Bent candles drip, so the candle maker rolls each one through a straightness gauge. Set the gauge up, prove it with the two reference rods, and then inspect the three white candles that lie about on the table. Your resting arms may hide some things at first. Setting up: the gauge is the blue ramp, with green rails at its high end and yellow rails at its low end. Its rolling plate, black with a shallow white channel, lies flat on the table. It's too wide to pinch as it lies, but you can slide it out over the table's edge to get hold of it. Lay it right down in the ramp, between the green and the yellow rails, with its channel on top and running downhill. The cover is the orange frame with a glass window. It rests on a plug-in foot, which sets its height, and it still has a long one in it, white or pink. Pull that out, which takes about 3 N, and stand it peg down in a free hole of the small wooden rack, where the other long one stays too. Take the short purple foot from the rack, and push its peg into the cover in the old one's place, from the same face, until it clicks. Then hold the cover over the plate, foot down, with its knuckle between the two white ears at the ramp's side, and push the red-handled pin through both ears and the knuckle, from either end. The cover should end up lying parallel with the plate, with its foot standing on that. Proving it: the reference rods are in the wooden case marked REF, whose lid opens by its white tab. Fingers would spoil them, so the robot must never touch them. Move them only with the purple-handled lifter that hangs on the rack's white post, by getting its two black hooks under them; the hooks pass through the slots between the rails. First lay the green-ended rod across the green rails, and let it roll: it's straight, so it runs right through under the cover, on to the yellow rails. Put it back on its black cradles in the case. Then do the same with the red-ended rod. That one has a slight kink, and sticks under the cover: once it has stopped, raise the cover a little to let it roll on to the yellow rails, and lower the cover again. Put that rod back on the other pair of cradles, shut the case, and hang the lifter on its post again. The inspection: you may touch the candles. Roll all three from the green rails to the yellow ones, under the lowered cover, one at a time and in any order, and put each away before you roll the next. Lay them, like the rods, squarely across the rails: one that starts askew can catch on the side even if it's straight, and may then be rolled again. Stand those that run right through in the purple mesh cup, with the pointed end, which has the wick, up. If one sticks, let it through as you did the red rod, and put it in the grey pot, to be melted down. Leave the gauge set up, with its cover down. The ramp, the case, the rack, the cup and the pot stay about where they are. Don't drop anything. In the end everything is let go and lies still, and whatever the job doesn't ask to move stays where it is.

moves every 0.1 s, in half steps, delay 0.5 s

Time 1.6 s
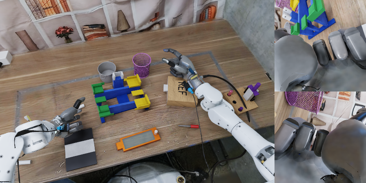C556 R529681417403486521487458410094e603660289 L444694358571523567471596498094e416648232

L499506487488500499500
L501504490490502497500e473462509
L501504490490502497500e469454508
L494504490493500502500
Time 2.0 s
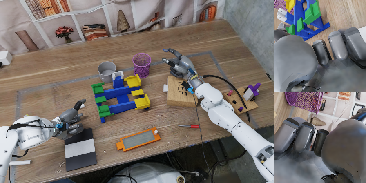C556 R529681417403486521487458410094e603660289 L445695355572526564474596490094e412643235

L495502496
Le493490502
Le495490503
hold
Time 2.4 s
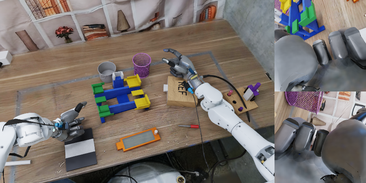C556 R529681417403486521487458410094e603660289 L446696352573529562477596482094e409639236

L501496502
L501496502
hold
hold
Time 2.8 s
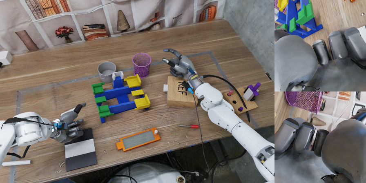C556 R529681417403486521487458410094e603660289 L445697351573531561476595480094e407636237

hold
L497520497
L493540494500502500500
L496546493
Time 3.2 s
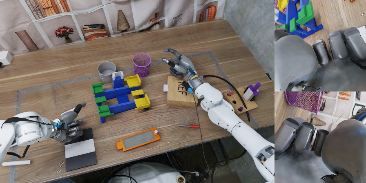C556 R529681417403486521487458410094e603660289 L445696351573531561476595480094e406635237

L502540492
L509522476e495492482
L512512456e487480463
L514508444
L514508442
L514508442
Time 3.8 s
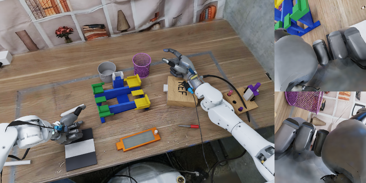C556 R529681417403486521487458410094e603660289 L444702351573531561475595481094e407636236

L515510440
L514512442
L514512444
L513514446
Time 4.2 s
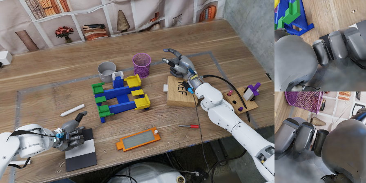C556 R529681417403486521487458410094e603660289 L446703344573530561476595481094e405633230

L513514447e509502459
L509514461e514518471
L507514477
L504514485
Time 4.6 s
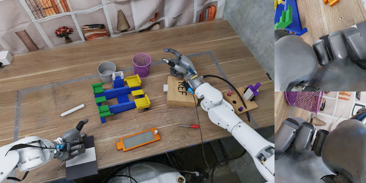C556 R529681417403486521487458410094e603660289 L449703336573530561476595482094e404629221

L502486492
L500458500
L495464509
L493484509
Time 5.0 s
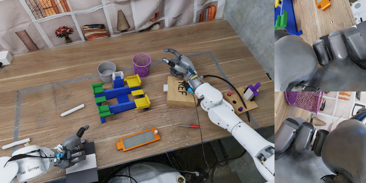C556 R529681417403486521487458410094e603660289 L450702330573530561476595482094e405628216

hold
hold
hold
hold
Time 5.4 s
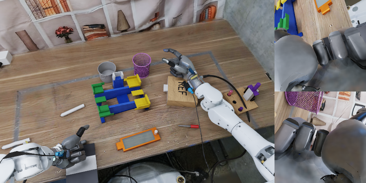C556 R529681417403486521487458410094e603660289 L451698329573531561477595480094e404627216

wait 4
L495478505504498493488
L489456509510498488488
L495472480511496489484
L511496445509496490488e536528417
L524512438503496490500e537532427
L525508441500496492500
L526500437
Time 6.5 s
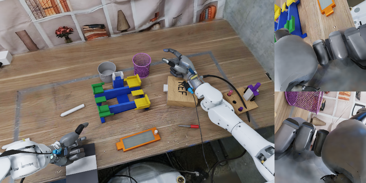C556 R529681417403486521487458410094e603660289 L450694330574527561479596483084e404626215

L530502430501500496500
L529502427501498496493
L529502427502498494493
L530502430
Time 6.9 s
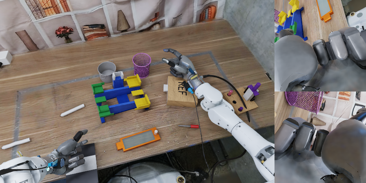C556 R529681417403486521487458410094e603660289 L452692323574519564485598488069e409628202

L528502431501498496500
L530500430
L530502430499498496500
L528504429502498494492
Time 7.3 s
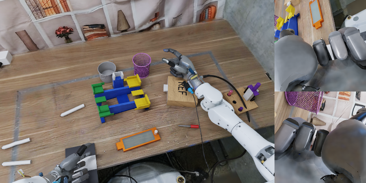C556 R529681417403486521487458410094e603660289 L457691310574517565486599490064e417629189

L524510428502496494492
L523512427500496494500
L503532445502496492495
L484554460505496491495
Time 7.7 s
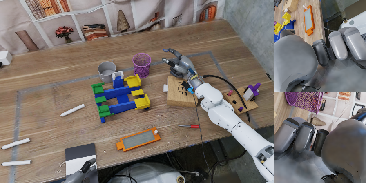C556 R529681417403486521487458410094e603660289 L463691296575515565488599491062e428627175

L480558469502496492500
L474558490502496494500
L464558509504498495500
L462552518504498495500
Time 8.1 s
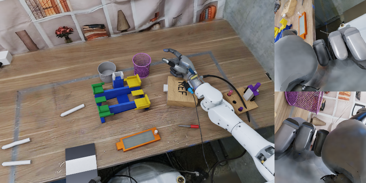C556 R529681417403486521487458410094e603660289 L467693284575512566491599493054e438621164

L475532516
L479526515502500499494
L480526513503500497494
L478528512
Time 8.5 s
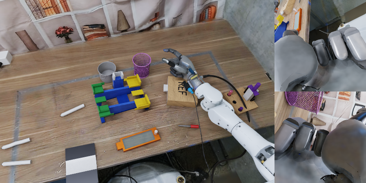C556 R529681417403486521487458410094e603660289 L463704279574505567496600496049e440621162

L482522512
L487516511502498499500
L489512509
L490512506
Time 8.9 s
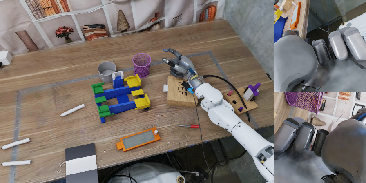C556 R529681417403486521487458410094e603660289 L458711281574503568498600498044e437626166

L490512507
L490512507502500499500
L492510508
L495506505
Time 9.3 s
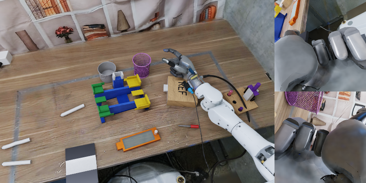C556 R529681417403486521487458410094e603660289 L454715283573501568500600498043e436629169

L497502503
hold
hold
hold
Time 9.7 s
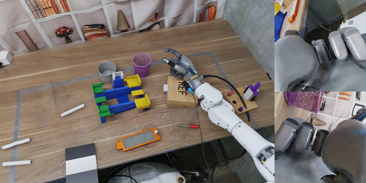C556 R529681417403486521487458410094e603660289 L453718284573500568500600499043e435630171

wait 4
L506500514
L509502526
L511500528
L508498517
L506498514
L508500515
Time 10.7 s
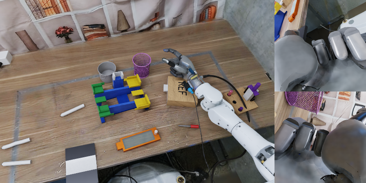C556 R529681417403486521487458410094e603660289 L452718285573500568500600499043e434631171

L508498517
L508498515
L508498515
L508498515
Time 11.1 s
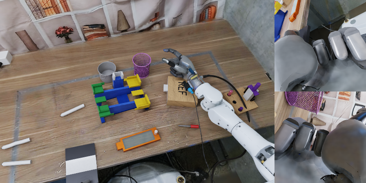C556 R529681417403486521487458410094e603660289 L454719289573500568500600500043e434633174

L506498510502500501460
L503498503502500501460
L502500501500500500493
hold
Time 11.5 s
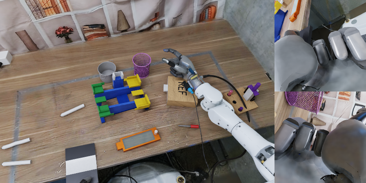C556 R529681417403486521487458410094e603660289 L455719291573500568500600500043e434635175

hold
hold
hold
hold
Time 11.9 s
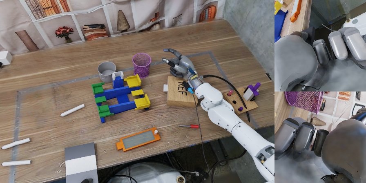C556 R529681417403486521487458410094e603660289 L455719293573500568500600500007e434636176

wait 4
L504470495
L505440491
L511416505502502499496
L519412520503504497496
L529408545508508494496
L535408562508508494496
L536406572510508494496
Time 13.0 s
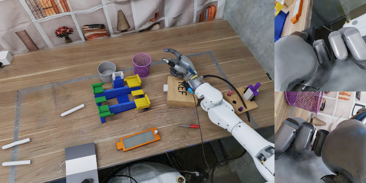C556 R529681417403486521487458410094e603660289 L456717293573500568500600499007e434635175

L538404573512510495496
L540414578509512496496
L545422583507514496496
L542444578506516500496
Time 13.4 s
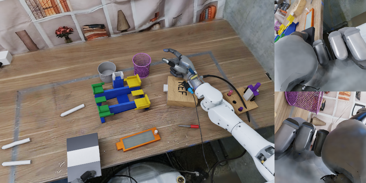C556 R529681417403486521487458410094e603660289 L462698297575495566505600501007e432633175

L534466572505514504496
L532476569503514503496
L520482547501508502496
L516502548500508506496
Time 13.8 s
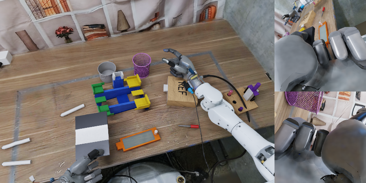C556 R529681417403486521487458410094e603660289 L471681311579488561511599505007e425637186

L522522556498510508496
L525524567500510508496
L516510548500506506496
L513518543500504506496
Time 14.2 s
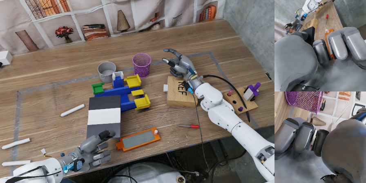C556 R529681417403486521487458410094e603660289 L479675324584487553512599505007e416640204

L514536547498502508496
L518546555497500510496
L512524539
L515512544499490502496
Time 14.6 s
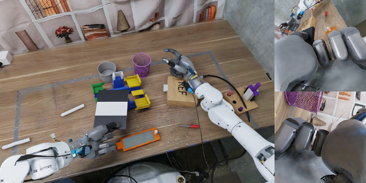C556 R529681417403486521487458410094e603660289 L483679333588493547507600502007e413642218

L517520557499480504496
L524518555499480504496
L525510551499478502496
L521504552502476501496
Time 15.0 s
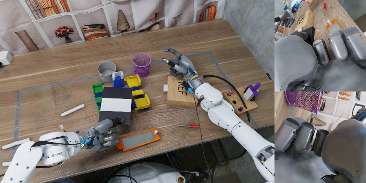C556 R529681417403486521487458410094e603660289 L486687341589499546501600500007e415647228

L523502544502480501496
L519500528500486500496e517512515
L512502524500488500496e507504512
L504506522501488504496
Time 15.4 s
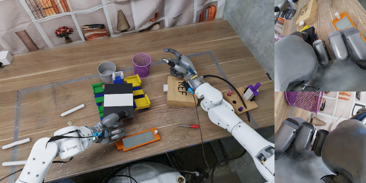C556 R529681417403486521487458410094e603660289 L490691351582503557498600499007e421653233

L503508519501488504496
L506504516500490500496
L504504514500492500496e502500509
L500508515499492502496e499498510
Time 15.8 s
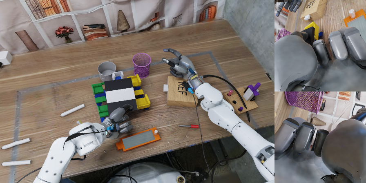C556 R529681417403486521487458410094e603660289 L493693358574503567497600498007e427657236

L498508514501492504496
L498506514501492502496
L502502509
L497502503
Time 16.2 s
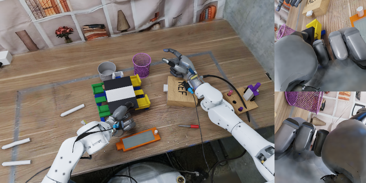C556 R529681417403486521487458410094e603660289 L494694362568505573495600498007e430659237

L495500505
L495500505
L495500505
L495498503
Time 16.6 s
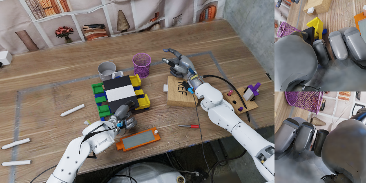C556 R529681417403486521487458410094e603660289 L495696364565506576494600498007e431660239

L497498503
L497498503
L497498503
L498498501
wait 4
L495506505491498504496
L490516506484498506496
L492516512488500507496
L483520516493500510496e453456547
L484520512497500510496
L490518507498500506496
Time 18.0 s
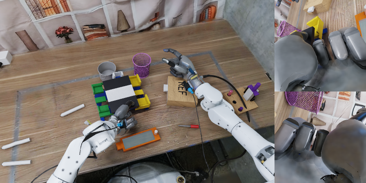C556 R529681417403486521487458410094e603660289 L494697364564507577493600496007e430659240

L495520503497500503496
L496520501498500506496e488486513
L494518498499500504526e487486511
L494510498499500502526
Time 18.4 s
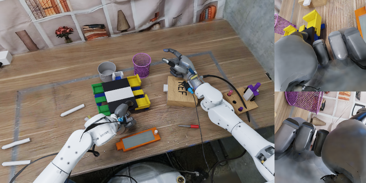C556 R529681417403486521487458410094e603660289 L493700366563516576490599488007e425654247

L494506498498500501515
L497506497
L497506497
L497506497
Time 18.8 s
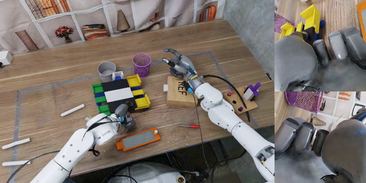C556 R529681417403486521487458410094e603660289 L492703367562517576488598488010e424653249

L497506497
L497506497
L497506497
L497506489502500499500
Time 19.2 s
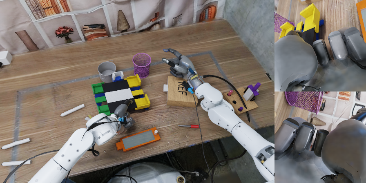C556 R529681417403486521487458410094e603660289 L492703367562518576487598487028e423652250

L499504483
L500504479503500497500
L501498482e481486486
L499500481503500497500e479484488
L500500484
L500500485503500497500
L503502490
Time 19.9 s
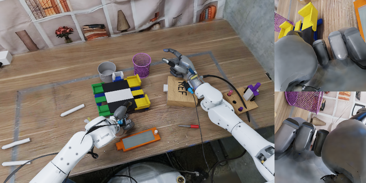C556 R529681417403486521487458410094e603660289 L491704365563516576488599489028e421651248

L502502494
hold
hold
hold
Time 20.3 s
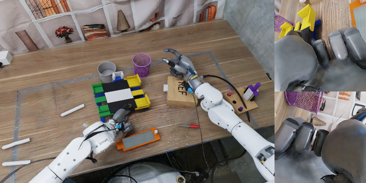C556 R529681417403486521487458410094e603660289 L491703362563513577490599491028e419649245

hold
R507502481500496484500 L500500485508500494505
R514502465502492469500 L499498475516498486505
R519500453504488464491 L499508460515498483505
R516500450504488464491 L500512456515498483500
R518500451502488463493 L498510470507500491500
R516502450502488463500 L499512483
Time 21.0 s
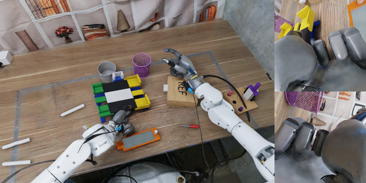C556 R529681417403486521487458410094e603660289 L491703361563513577491599491028e418649244

R517502453505488462494
R515502452505488462500
R517502455502488463494
R517502455502488463500
